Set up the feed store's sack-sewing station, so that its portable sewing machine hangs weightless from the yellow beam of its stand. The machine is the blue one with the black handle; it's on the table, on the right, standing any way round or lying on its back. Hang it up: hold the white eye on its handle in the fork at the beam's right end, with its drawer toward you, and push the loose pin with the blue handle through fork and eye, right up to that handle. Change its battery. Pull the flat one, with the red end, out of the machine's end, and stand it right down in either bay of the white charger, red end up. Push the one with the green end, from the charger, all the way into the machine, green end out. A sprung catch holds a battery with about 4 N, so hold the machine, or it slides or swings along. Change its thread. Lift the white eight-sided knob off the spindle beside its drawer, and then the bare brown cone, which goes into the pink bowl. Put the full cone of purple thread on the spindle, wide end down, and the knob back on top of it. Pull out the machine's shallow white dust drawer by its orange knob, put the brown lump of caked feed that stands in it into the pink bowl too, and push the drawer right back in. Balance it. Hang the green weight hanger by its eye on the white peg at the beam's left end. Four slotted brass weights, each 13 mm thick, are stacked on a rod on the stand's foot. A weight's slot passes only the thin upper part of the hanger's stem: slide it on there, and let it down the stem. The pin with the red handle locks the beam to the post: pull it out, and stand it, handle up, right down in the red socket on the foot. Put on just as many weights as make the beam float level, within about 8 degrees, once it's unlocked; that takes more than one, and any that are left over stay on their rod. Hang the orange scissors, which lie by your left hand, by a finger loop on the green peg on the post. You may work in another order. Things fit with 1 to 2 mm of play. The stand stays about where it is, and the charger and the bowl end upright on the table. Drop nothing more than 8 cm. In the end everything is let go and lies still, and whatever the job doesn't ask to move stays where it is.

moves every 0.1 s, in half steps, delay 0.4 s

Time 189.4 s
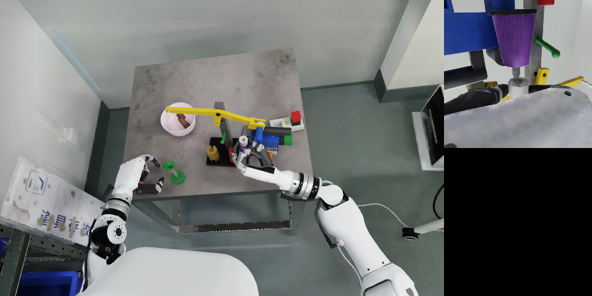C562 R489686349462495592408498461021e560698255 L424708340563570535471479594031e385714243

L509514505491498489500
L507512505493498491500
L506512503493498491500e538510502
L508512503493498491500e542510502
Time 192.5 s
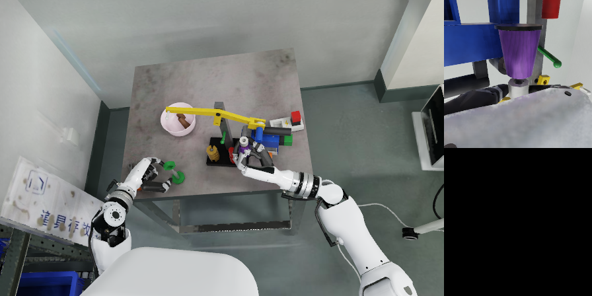C562 R490689350462495592408501462021e559698256 L427715342576559527464503593031e399718246

hold
R500506500
R500510500
R500510500
R500506500
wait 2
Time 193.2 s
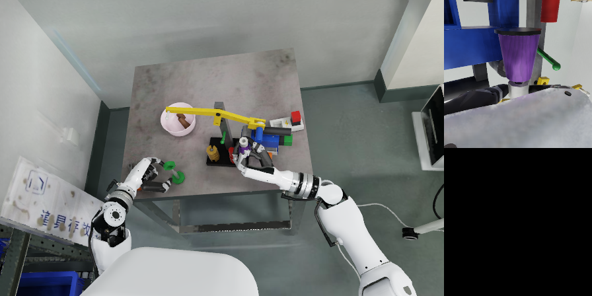C562 R489690350461496592408502461021e559698256 L427715342576559527464503593031e399718246

hold
R500500500500500500521
R500500500500500500521
R500500500500500500517
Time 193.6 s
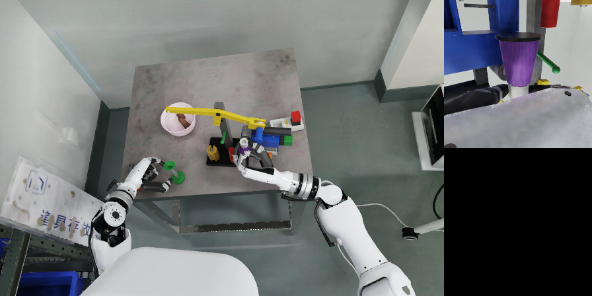C562 R489691350461496592408502461021e558698256 L427715342576559527464503593031e399718246

R500500500500500500505
hold
hold
hold
hold
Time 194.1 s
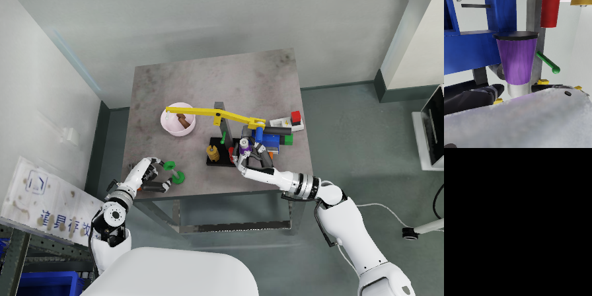C562 R489691350461496592408502461032e558698256 L427715342576559527464503593031e399718246

hold
hold
hold
hold
hold
